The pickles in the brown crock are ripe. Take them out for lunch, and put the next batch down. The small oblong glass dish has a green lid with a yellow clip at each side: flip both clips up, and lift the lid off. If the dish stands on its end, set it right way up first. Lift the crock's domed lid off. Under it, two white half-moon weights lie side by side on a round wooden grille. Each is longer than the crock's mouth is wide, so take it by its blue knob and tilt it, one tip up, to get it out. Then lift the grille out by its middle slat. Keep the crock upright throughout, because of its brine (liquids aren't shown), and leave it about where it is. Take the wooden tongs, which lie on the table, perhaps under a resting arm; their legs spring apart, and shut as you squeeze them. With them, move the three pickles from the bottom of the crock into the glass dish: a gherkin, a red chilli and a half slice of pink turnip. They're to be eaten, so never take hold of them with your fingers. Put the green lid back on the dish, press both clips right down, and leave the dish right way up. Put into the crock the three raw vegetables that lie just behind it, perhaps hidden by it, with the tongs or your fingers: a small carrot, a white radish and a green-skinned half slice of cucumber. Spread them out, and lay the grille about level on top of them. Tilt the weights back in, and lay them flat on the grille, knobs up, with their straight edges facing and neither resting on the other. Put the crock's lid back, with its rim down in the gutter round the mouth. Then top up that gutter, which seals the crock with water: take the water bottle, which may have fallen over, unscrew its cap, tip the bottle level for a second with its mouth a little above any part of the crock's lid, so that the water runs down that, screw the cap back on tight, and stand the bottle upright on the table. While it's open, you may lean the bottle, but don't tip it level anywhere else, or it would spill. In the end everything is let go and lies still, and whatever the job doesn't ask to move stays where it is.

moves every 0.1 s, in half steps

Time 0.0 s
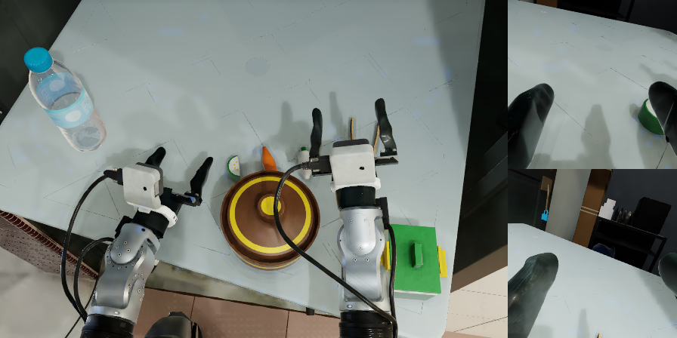C565 R531628338497479598597474497071e532641246 L473655333533512594594484469071e452641246

R505500475491502489500
R512502450481506476500
R515496434476508469492
R514490432476508467492
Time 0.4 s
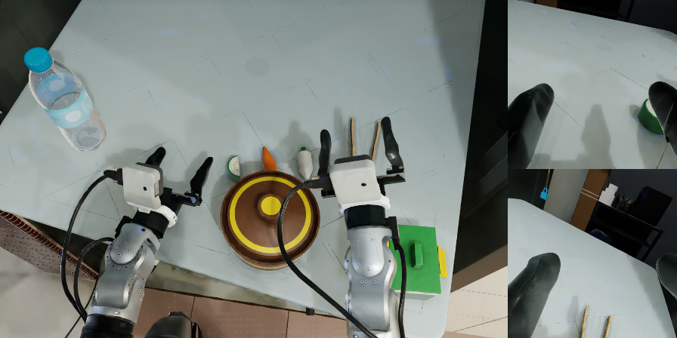C565 R533630329498491600592461498066e534643239 L473655333533512594594484469071e452641246

R514492430474508469492
R516496430474508467500
R518498429474508469494
R520500429474510467500
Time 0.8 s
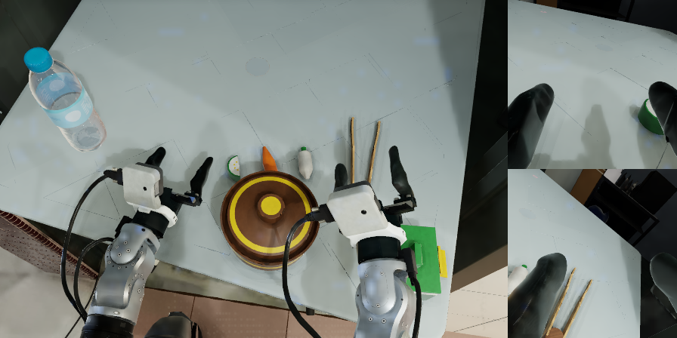C565 R536629317502507600582443503057e540642231 L473655333533512594594484469071e452641246

R522500427474510469495
R524502427474510467500
R524508427472512469500
R526516427472512469500
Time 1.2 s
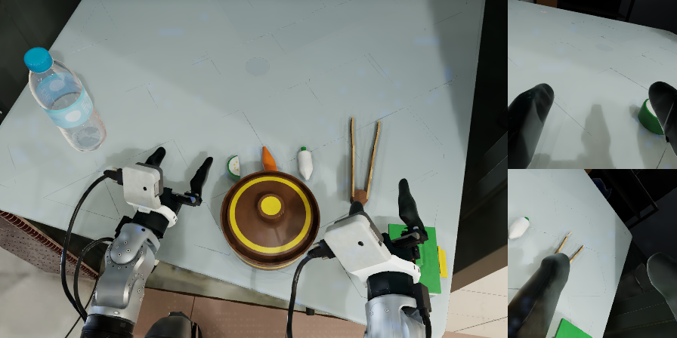C565 R538630304508522597569429510054e545640225 L473655333533512594594484469071e452641246

R526532429474512471500
R527534437481512472500
R518520450487508473500
R514514462491506477500
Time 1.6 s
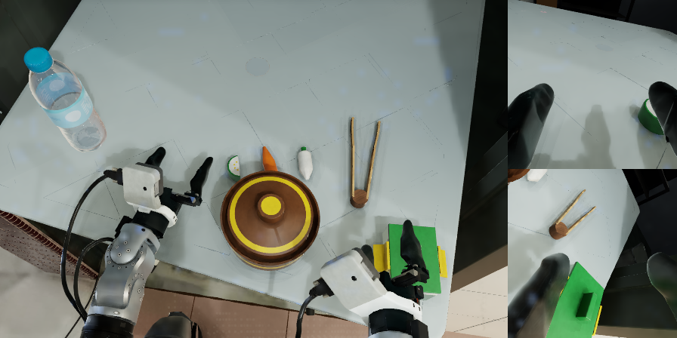C565 R542638294517534592560422518054e541641216 L473655333533512594594484469071e452641246

R515512470494504483500
R509514475494502487500
R508510479497502490500
R506508483497502490500
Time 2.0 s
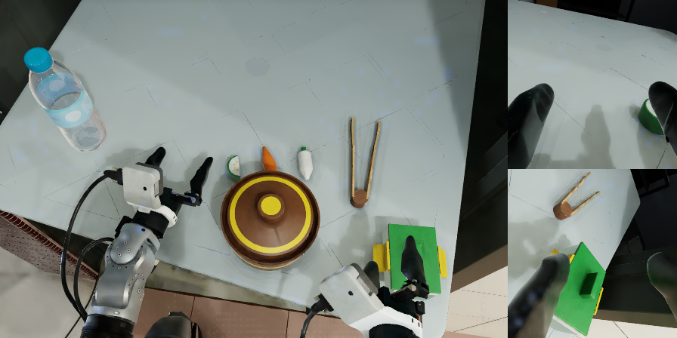C565 R543641290521536591554418520054e539640210 L473655333533512594594484469071e452641246

R506508485497502492500
R506508485497502492500e483496478
R508512483495504493500e481496476
R510512483495504491500
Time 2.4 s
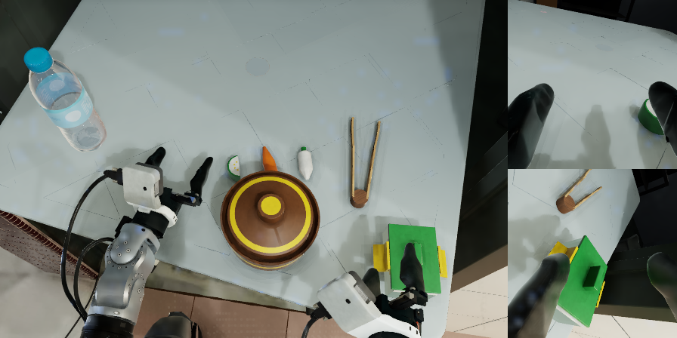C565 R543642288522537590552417521054e537639207 L473655333533512594594484469071e452641246

R509512489495502493500
R507508491
R505506493
R505508493
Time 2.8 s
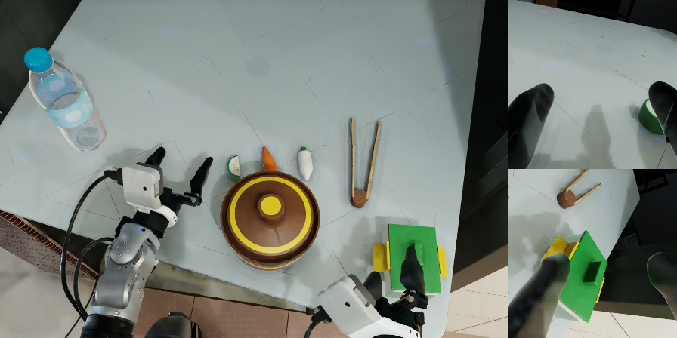C565 R544642287523536590550416521054e537639206 L473655333533512594594484469071e452641246

R504506496
R503506494
R504506496
R504504498
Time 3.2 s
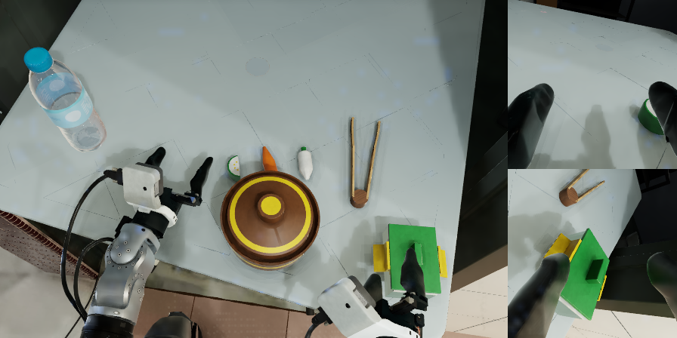C565 R544643287524538590550416522054e537638206 L473655333533512594594484469071e452641246

hold
hold
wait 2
R508500499502506514493
R512502499501510530493
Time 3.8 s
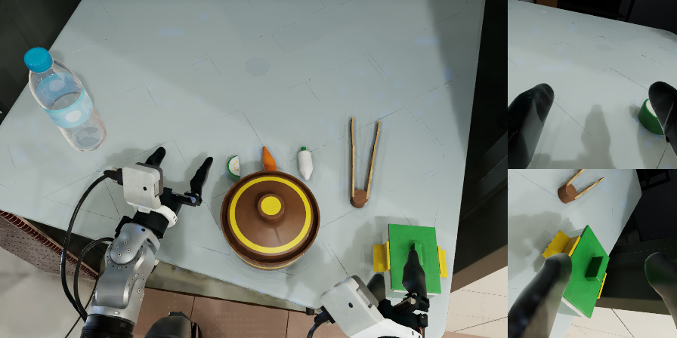C565 R545643287525538589553418521049e537639206 L473655333533512594594484469071e452641246

R514504500503512542491
R514502500505512544494
R512496503507512545492
R512492503509510543495
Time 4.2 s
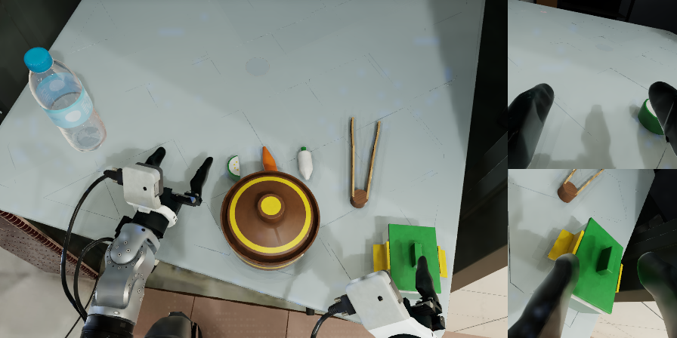C565 R548645287522544587574434514039e532641208 L473655333533512594594484469071e452641246

R512492503509510543493
R512494501507510543495
R510494503507510543494
R510496501507512543500
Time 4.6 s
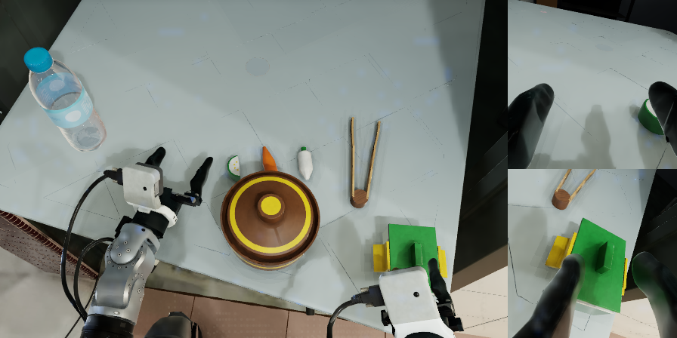C565 R552645287518546587589454505032e530643213 L473655333533512594594484469071e452641246

R510498501507512543500
R510500501507512543500
R504500502503506530500e487508528
R504504502501506530500e489506529
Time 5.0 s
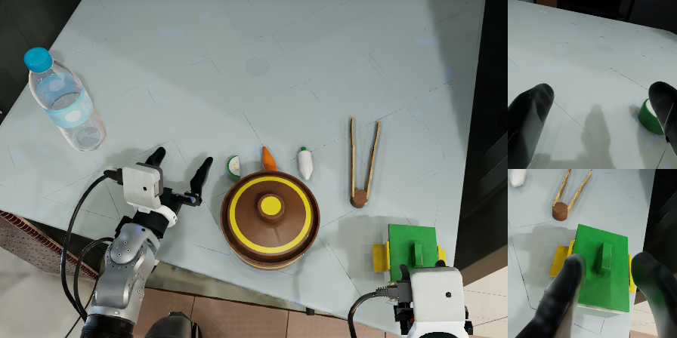C565 R553645287514546588597475498031e528644218 L473655333533512594594484469071e452641246

R508506501502506534500
R508504499503506528500
R504506500503506530500
R504504504504506536500
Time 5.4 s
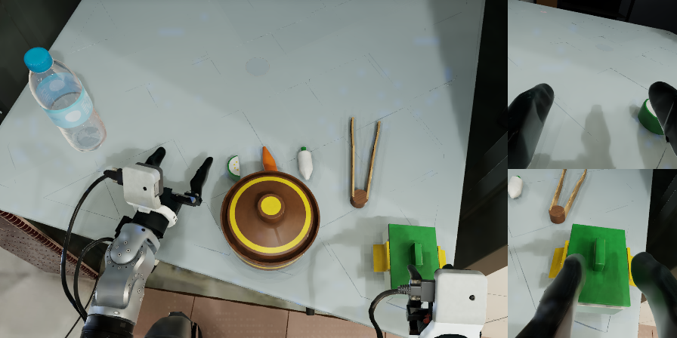C565 R556645287512547587599491491031e528645221 L473655333533512594594484469071e452641246

R503502506503504530500
R496504502502502518500
R492502503501498506500
R491500505
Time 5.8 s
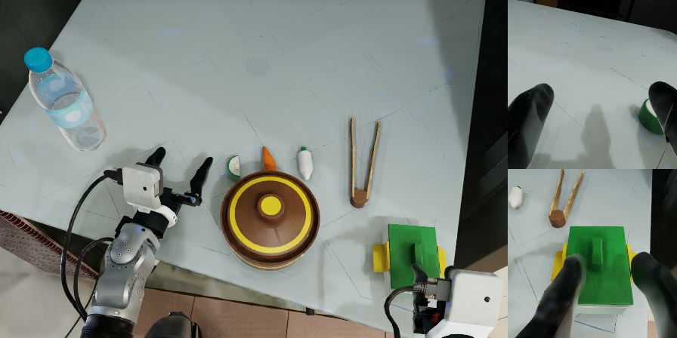C565 R557646287511548587599500488031e529645224 L473655333533512594594484469071e452641246

R491498505
R491498505
R493498505
R494498503
